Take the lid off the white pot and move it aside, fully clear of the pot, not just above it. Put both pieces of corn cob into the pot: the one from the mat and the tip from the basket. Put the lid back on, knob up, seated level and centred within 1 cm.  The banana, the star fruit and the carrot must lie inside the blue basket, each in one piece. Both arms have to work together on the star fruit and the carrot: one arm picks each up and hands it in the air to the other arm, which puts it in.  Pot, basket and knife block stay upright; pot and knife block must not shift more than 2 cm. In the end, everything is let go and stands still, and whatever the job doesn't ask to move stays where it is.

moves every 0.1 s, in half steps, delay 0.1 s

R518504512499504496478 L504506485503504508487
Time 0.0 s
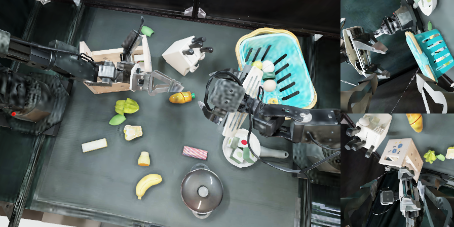C576 R521627299437561548465533412063 L507631301599510491496587549064

R538510523499506494478 L506510469508506515487
R574514548497516490488 L511512440516514528493
R603518570492522487500 L519510410521520535500
R625524583490530485500 L522516390531526544500
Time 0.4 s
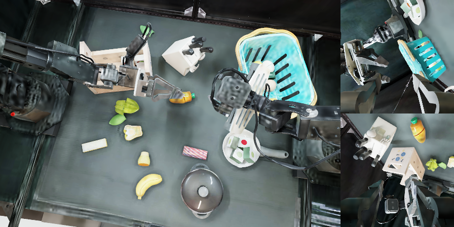C576 R532630304444566550463535414042 L508636295595528487484582555051

R634528588486536486500 L523520379535528549500
R638530587484540486500 L522520375540526553500
R640532587482544486500 L523522377542526552500
R637540583478546487500 L520524376544522552500
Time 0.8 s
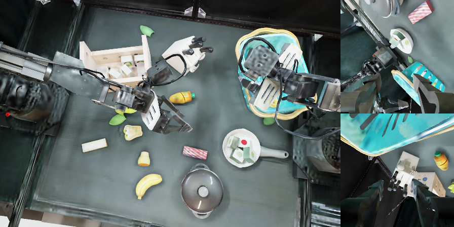C576 R556636319463576554449532420042 L512641275578561483469559575051

R635550581474548486500 L523524377546522552500
R606580563463538481500 L523522377548518550500
R575608544452526479500 L523518379547516546500
R534606525459514484500 L519516384544510540500
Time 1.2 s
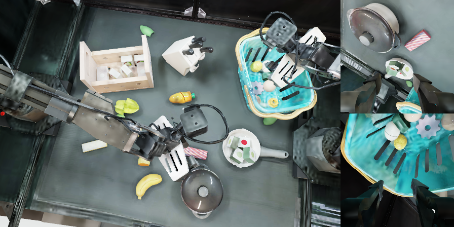C576 R577650329486590542437525427042 L516647256551586498464524590051

R509592519470508490500 L516512390541508534500
R492564517485502496500 L520514412530504524500
R493544521494502501500 L520520430523502517500
R497518519 L523514462513500506500
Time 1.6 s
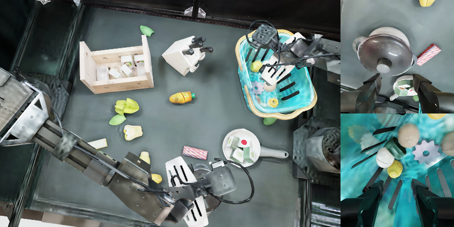C576 R578664331492595529436518425042 L519654240533593516464497593051

R496504515 L519508481
R498496512 L513490490
R497494510 L509478493
R499494510 L507474493497502494500
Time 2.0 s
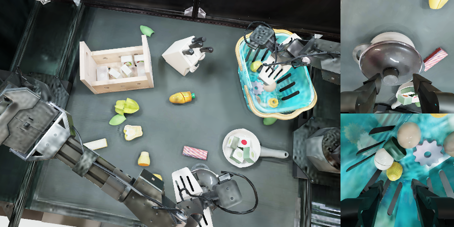C576 R578665331492595529436518425042 L521658238530593519463493593051

R499494510 L507472493497502494500
R499494510 L507472493497502494500
R499494510 L507472493497502494500
R499494510 L507472491497502494500
R499494510 L507472491497502494500
R499494510 L505472491497502494500
R499494510 L505472491497502494500
R499494508 L505472491497502494500
R499496504 L505472491497502494500
L505472491497502494500
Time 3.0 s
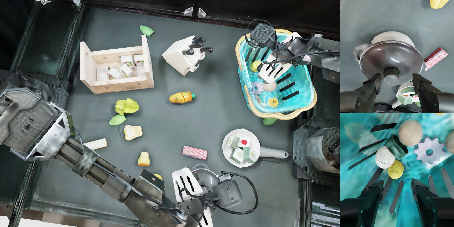C576 R577664332492595530435518426042 L521658238531593519463493593051

L505472493
L505472493
L505472493
L505472493
L505472493
R497518510 L512472488497504494500
R496538517 L518474487
R497554521 L517492491
R498560525500504502500 L512516498
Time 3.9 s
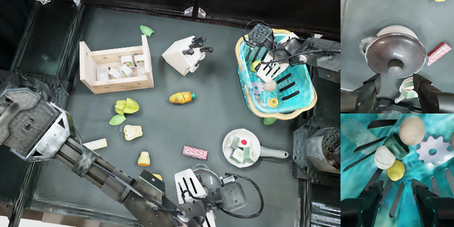C576 R577669335491595530436518426042 L523655237534592517465496593051

R499552518 L504526501
R500542514 L502524502
R501524506 L501518504
R502512500 L497516507
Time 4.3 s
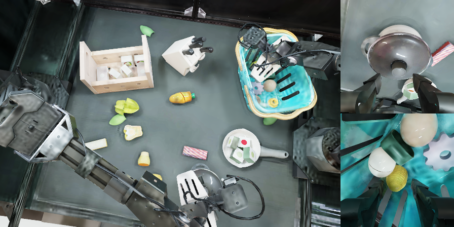C576 R576677338491595531434517427042 L524657236535592516466496594051

R502504498 L497514507
L499512506
L499510506
L499510506
R502502498 L499510506
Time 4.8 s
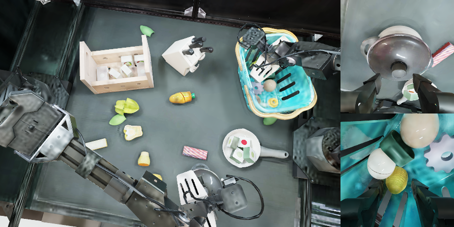C576 R576677338491595531434517427042 L524657236534592516466496594051

R502502498 L499510506
R502502498 L499510506
R502502498 L499510506
R502502498 L499508506
R502502498 L499506504
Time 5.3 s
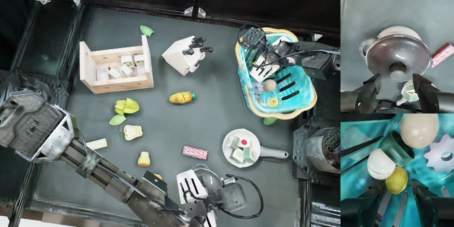C576 R576677338491595531434517427042 L524658237534593517465495594051

hold
hold
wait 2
L498506502
L499512504
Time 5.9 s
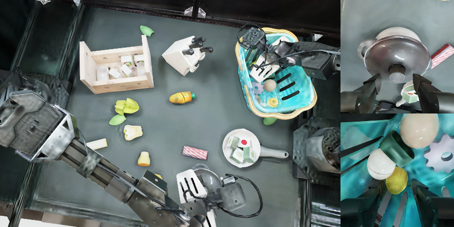C576 R576677338491595531434517427042 L524659237533593517465495594051

L500508502
hold
hold
hold
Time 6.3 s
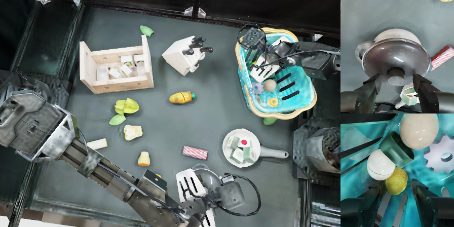C576 R576677338491595531434517427042 L524661237533593517465495594051

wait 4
R500500500500500498460 L500498500500500500460
R500500500500500500460 L500498500500500500460
R500500500500498500471 L500498500500500500464
R498500500502498500472 L500498500500500500475
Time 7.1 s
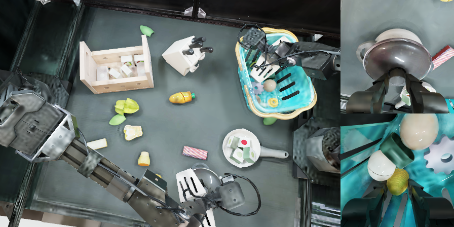C576 R577677338491595530434517427029 L524661237533593517465495594027

R498500500502498500472 L500498500500500500475
L500498500500500500475
hold
hold
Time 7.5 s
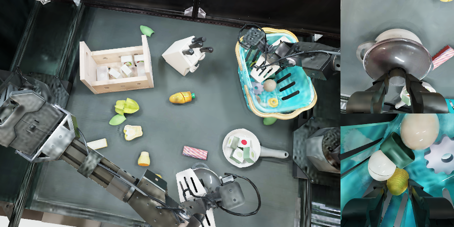C576 R577677338491595531434518427029 L524661237533593518465495594027

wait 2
R491494495 L504478497499500496490
R485486494 L506458497497500492490
R482474488 L458438486500504498490
R478462489 L410424477503508504490
R484438486 L366444469505516507490
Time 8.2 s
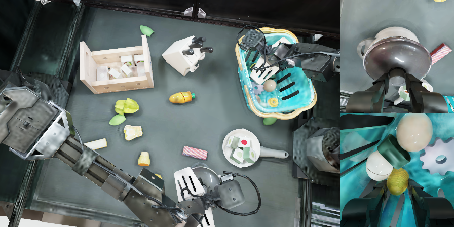C576 R576675335493595530435518426029 L519654238533593519465494593027

R489422483 L344472458505522507490
R493390477507500507490 L341490463505526503490
R494368473510500511490 L342494470502526502490
R486348474520498523490 L343498474500528500490
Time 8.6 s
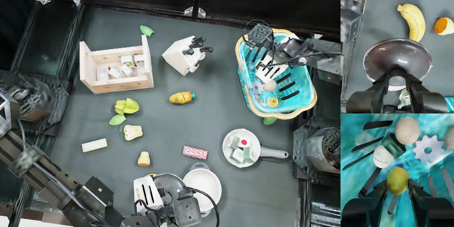C576 R576660331491594532433518428029 L492650232532593517478490597027

R480338477529494534490 L343498476500530498490
R456358448530480538490 L349502476498532498490
R439386416524468537490 L355504477496534499490
R422442380509452523490 L378508481496530499490
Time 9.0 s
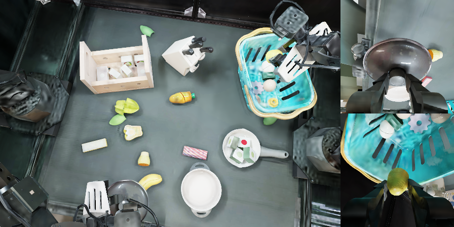C576 R570635323468584545436516425029 L467649227536593508496492600027

R418484366498446512490 L397508485496526499490
R417516360492442499490 L426510491498518498490
R419530360489442494490 L447510496500514500490
R419534360488442488490 L471512498502508500490
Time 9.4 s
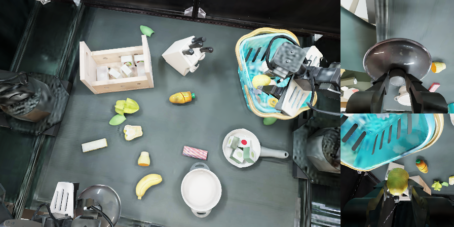C576 R556635300452583529464512408029 L453648225538592501508496600027

R419538362488444484490 L484512500
R417534362488448484490 L490512501
R415528361490450485490 L492512499
R415528361492452485490 L492512499
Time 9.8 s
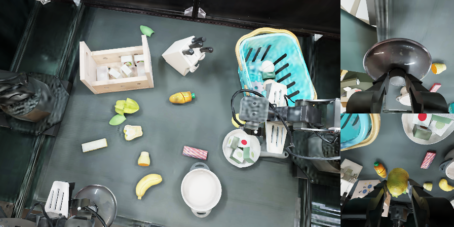C576 R543643276456590508495506400029 L452648225539592501509496599027

R415526359492454487490 L492512499
R415528361494458487490 L492512499
R415526361494462489490 L492512499
R419532362495466493490 L492512499
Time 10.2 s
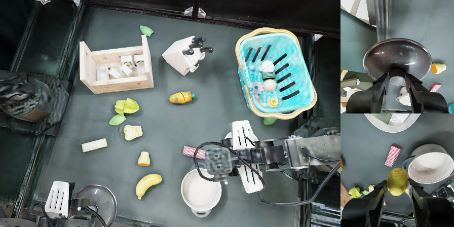C576 R530649253465593494521502402029 L452648225538592501509496599027

R422536368493470495490 L492512499
R437550398496478499490 L496510501
R453560426496486501490 L498508500
R470556460496492503490 L500506500
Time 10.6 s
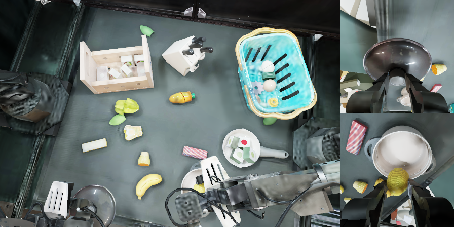C576 R520660235470595488534499406029 L451649225538592500510495599027

R480546477497496505490 L500506500
R488540488 L500506500
R497544490 L500506500
R499536490 L500506500
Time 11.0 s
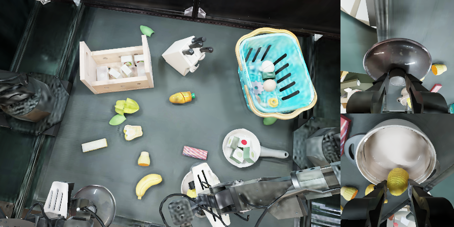C576 R517669234469594487535498406029 L451649225538592501510495599027

R499532492 L500506500
R499518490
R499504492
R499498492
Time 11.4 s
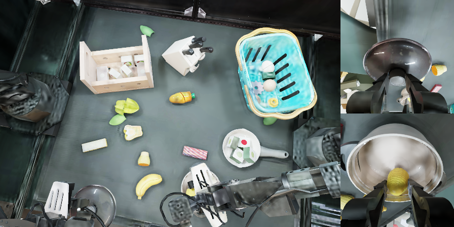C576 R517673233469594487535498406029 L451650225538592501510495599027

R499496492
R499496492
R499496492
R499496492
R499496492
R499496492
R499496492
R499496492
R499496492
R499496492
R499496492500498500514
R499496492500498500509
R499494490500498500507
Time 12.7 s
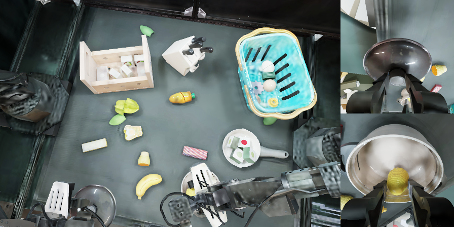C576 R518673234470594487535498406038 L451650225538593501510495599027

R497494492
R497492490
R495492491
R495472491
R495454491
